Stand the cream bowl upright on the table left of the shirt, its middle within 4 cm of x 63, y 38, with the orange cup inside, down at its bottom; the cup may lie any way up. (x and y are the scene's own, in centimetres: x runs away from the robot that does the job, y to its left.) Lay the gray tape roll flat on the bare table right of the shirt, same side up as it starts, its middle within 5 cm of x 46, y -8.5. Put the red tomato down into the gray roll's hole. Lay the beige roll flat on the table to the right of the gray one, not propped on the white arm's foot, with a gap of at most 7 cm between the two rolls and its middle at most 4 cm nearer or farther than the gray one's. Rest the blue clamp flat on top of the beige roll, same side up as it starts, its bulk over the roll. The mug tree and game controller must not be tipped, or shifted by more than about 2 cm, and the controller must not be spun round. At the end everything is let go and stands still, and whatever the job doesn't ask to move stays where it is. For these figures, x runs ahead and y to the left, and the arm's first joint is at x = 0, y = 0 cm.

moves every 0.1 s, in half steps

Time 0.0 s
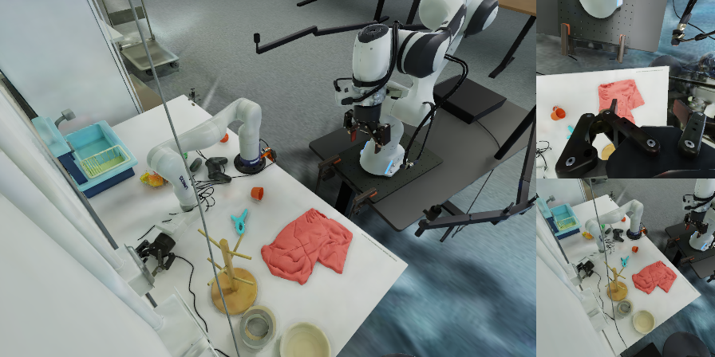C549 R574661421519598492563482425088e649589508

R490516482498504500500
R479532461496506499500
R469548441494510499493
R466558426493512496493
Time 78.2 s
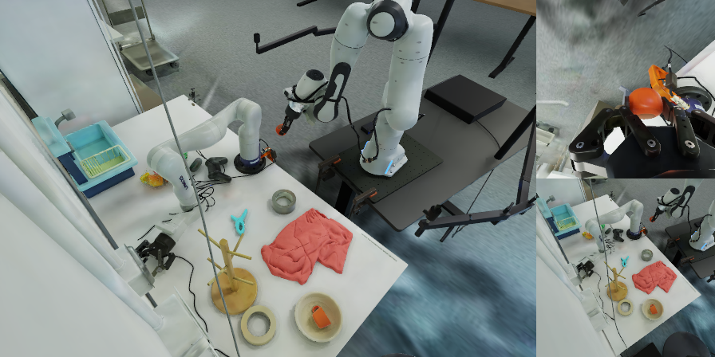C549 R515734528468594515478508403052e591586494

R529512408499472477490
R528510426500476480490
R524508423500476482490
R523508419500476482490
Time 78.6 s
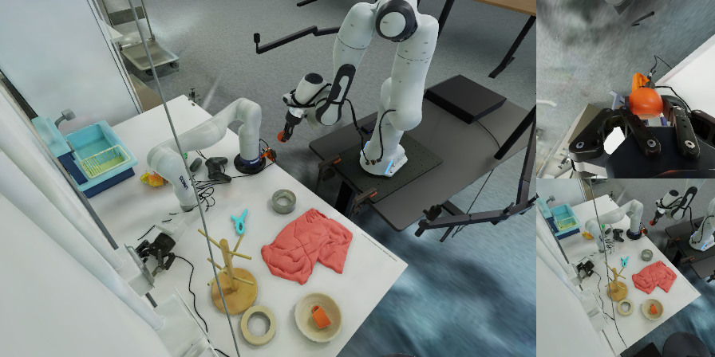C549 R516734516472596511488508401052e594585490

R523510409500476480490
R522508425500480482490
R518508422501480484490
R515508419501480484490
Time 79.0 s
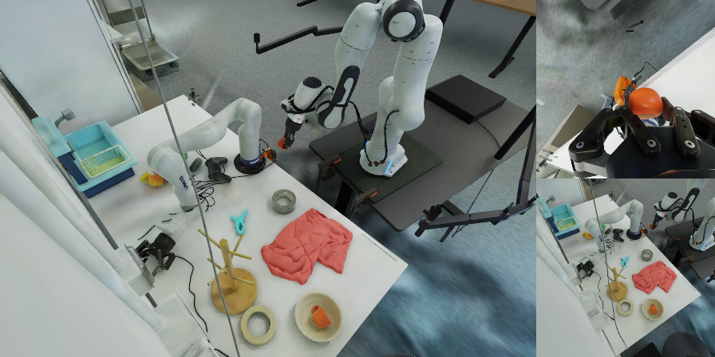C549 R517734504476597508497507400052e596584488

R515508407502480482490
R514508421501482484490
R510506420501482484490
R507506418501482484490
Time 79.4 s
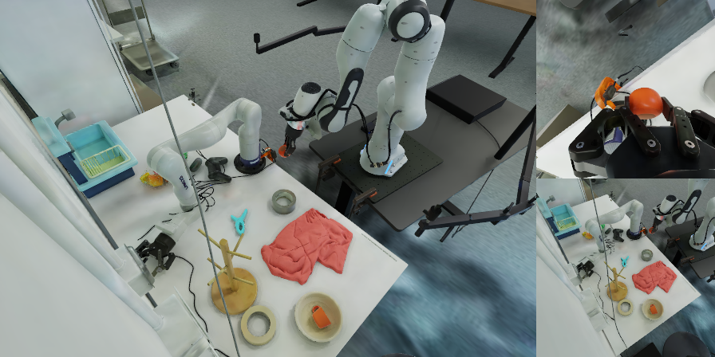C549 R518734492479598506504507400052e598583485

R503508409502480482490
R502508423501482484490
R498508422501480484490
R498508420502478482490
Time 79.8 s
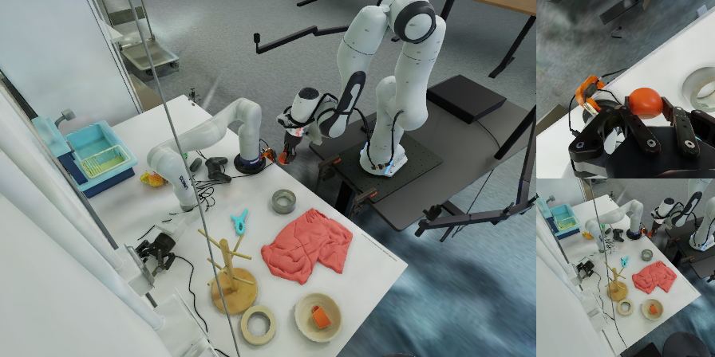C549 R517734480483598504511506401052e598583482

R496508409502476480490
R497510424502478482490
R496512420502478482490
R499514416500476482490
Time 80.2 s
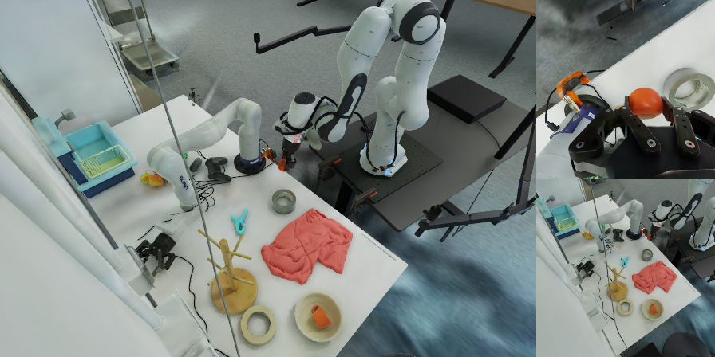C549 R516733468487599502518505402052e598583479

R497518405500474480490
R499520418500478482490
R497524414502478482490
R498526412502476482490
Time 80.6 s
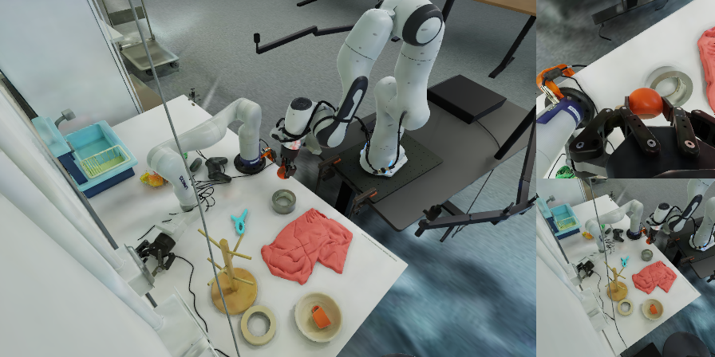C549 R515732457490599501526504403052e597584477

R496526401500474480490
R499524418500480482490
R500536422500480482490
R500550429500480482490
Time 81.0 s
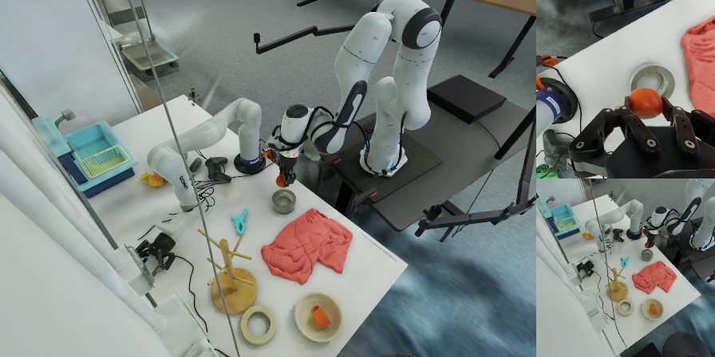C549 R514732446493600500532502405052e594585473

R503566444500482482490
R505576458501486484490
R506578473501488486490
R504576480500490488490
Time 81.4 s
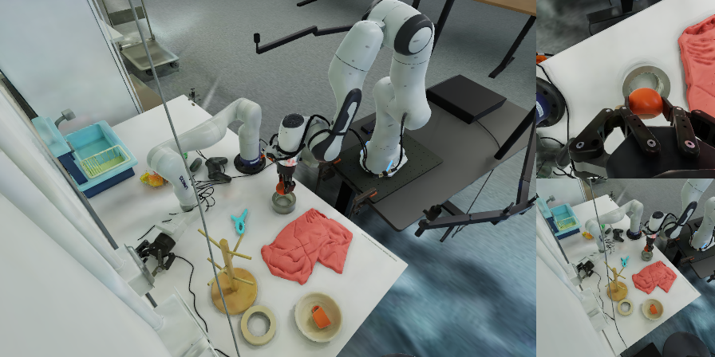C549 R514739442497600501535502406052e588588470

R504558482500490490490
R504554482500490492490
R502548482499490494490
R503548484499490494490
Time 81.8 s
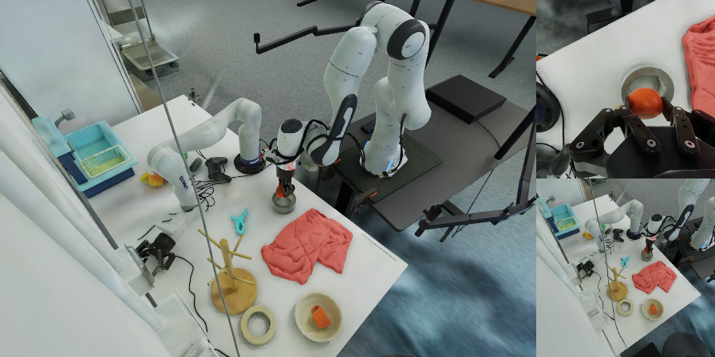C549 R514743442497600501535501406052e584590469

R505542485499490494490
R505542487500492492490
R503542486500492492490
R503544486500492492490
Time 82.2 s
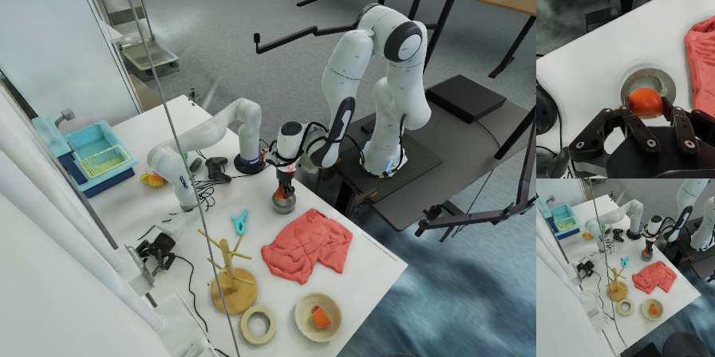C549 R514746442498600501535501406052e582592468

R503546486499492494490
R505540487499492494490
R505536487499492494490
R505530487500492492490
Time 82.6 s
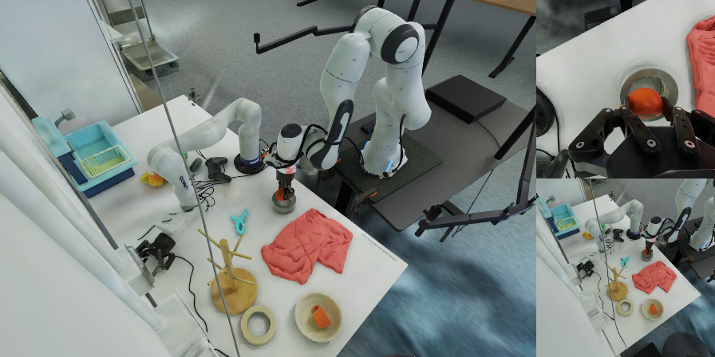C549 R514748441497600500535501406052e580593467

R505526487500492492490
R505526487500492492490
R507526487500492492490
R508524489500492492490
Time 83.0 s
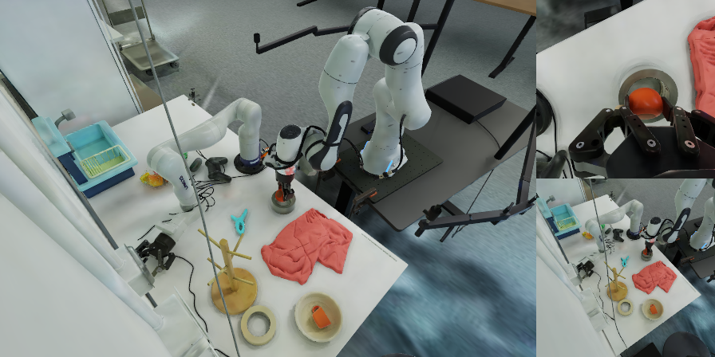C549 R514749441498600500537501407052e579594467

R506518489499494494490
R504510493
R502500498
R502494502
